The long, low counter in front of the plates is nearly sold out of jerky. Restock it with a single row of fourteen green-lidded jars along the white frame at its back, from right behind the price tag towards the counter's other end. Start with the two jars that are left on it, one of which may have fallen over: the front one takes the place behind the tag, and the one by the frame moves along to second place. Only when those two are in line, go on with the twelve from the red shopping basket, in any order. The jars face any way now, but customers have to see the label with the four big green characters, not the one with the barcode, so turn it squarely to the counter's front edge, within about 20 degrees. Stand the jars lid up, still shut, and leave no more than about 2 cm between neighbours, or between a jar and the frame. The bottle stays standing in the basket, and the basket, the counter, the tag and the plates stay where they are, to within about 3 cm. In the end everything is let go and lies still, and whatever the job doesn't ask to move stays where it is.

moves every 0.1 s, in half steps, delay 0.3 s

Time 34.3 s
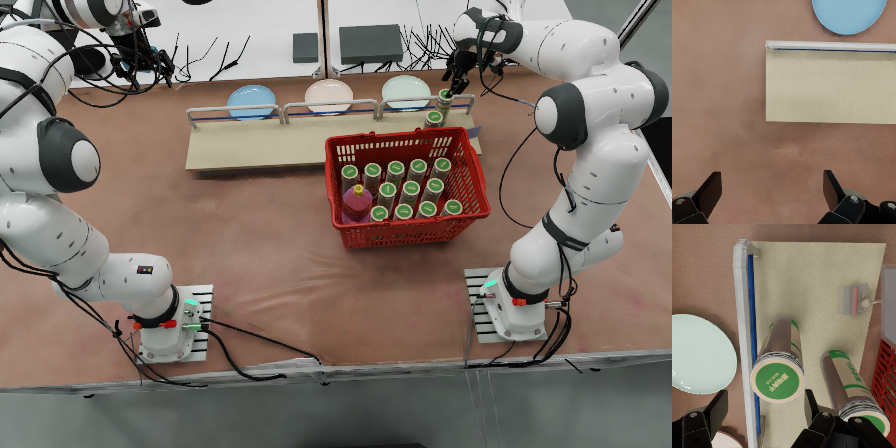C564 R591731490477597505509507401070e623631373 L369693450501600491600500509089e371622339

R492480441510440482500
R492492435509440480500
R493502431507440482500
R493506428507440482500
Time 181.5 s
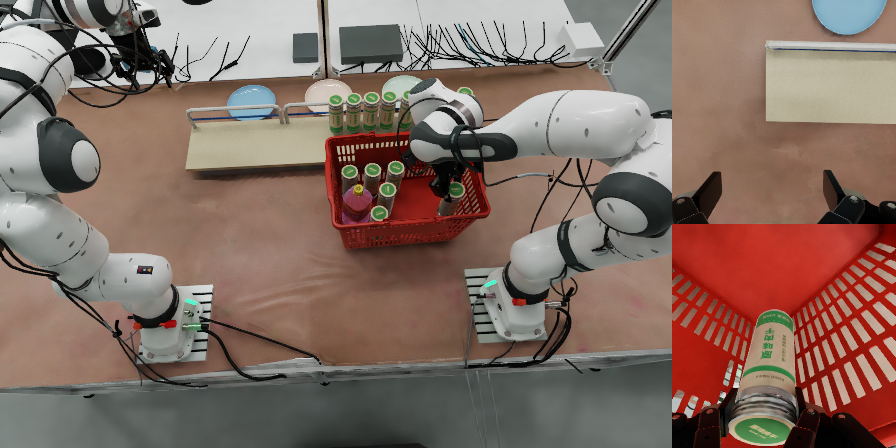C564 R585734388538587469565499576053e625619328 L369693450501600491600500509088e371622339

R416390538493438501490
R409402542492440500490
R406412545489440500490
R408424546489444500490
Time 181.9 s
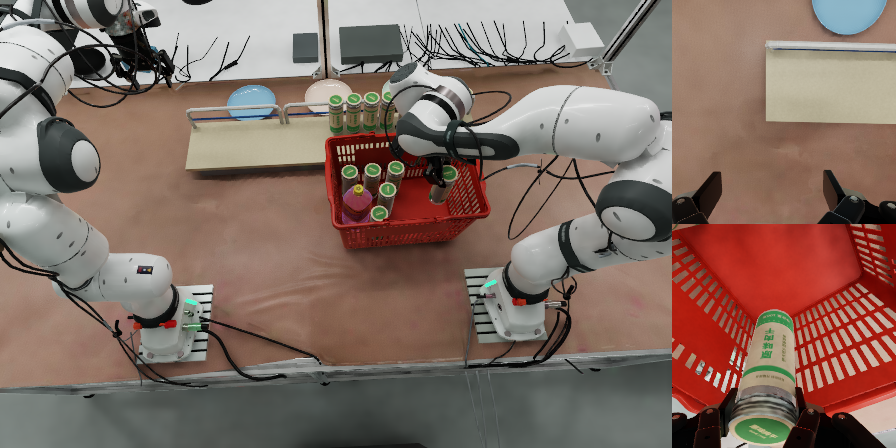C564 R577721392543588480547497588053e625619327 L369693450501600491600500509088e371622339

R412430545489448500490
R425438538490456499490
R426440536490456499490
R426440536490454499490
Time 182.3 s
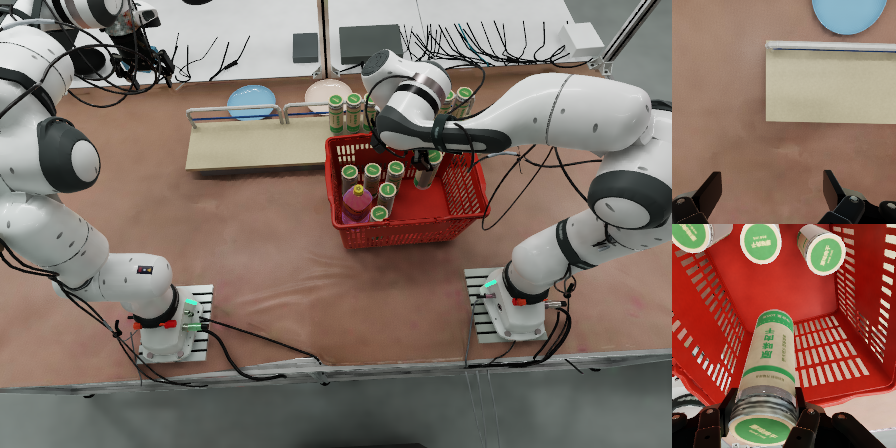C564 R565709398547588493520497598053e622620332 L369693450501600491600500509088e371622339

R432444531492458500490
R428444532493458499490
R425444535493456499490
R435450528492460497490
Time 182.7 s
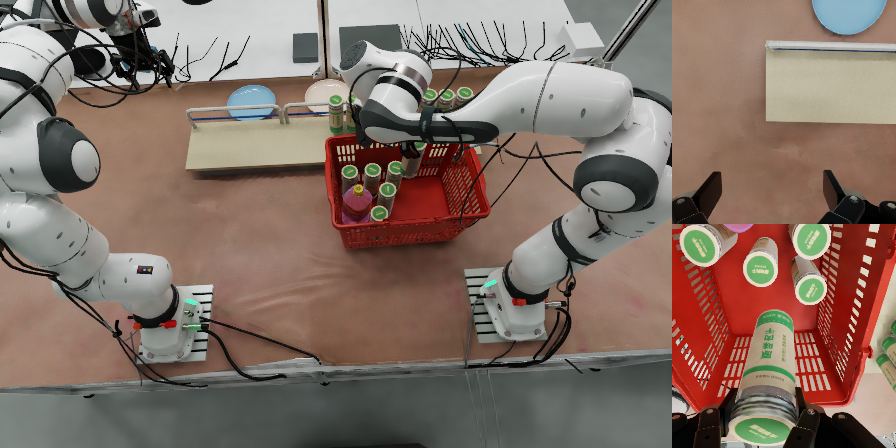C564 R553703406548588503497498600053e617621341 L369693450501600491600500509088e371622339

R429452531492458497490
R426452534492456497490
R435456531492460497490
R428456532492460497490
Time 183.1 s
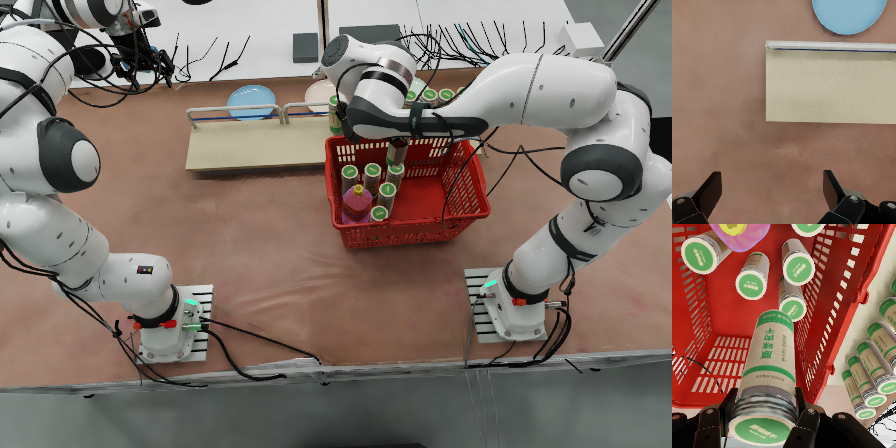C564 R544698411547588511480498598053e613623346 L369693450501600491600500509088e371622339

R425456535492456497490
R431458532493460496490
R426460534493458496490
R423462536493456496490
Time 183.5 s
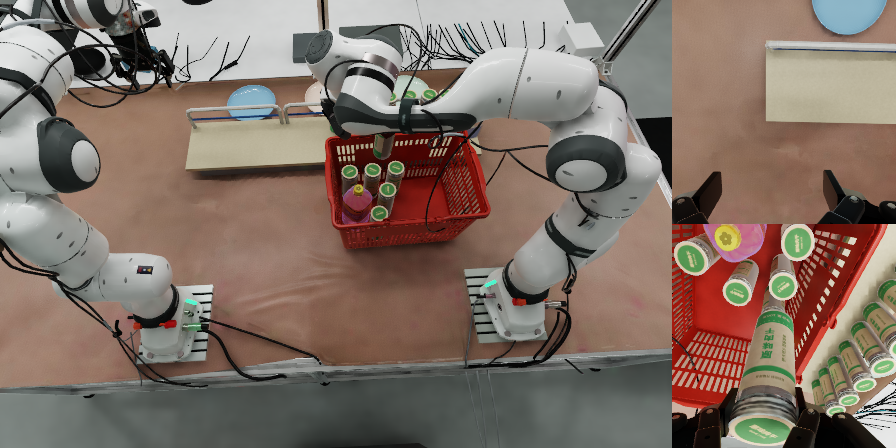C564 R535695418545587519463499593053e608626352 L369693450501600491600500509088e371622339

R431464532493460499490
R426466536493458499490
R422468541493456499490
R426470536496458499490
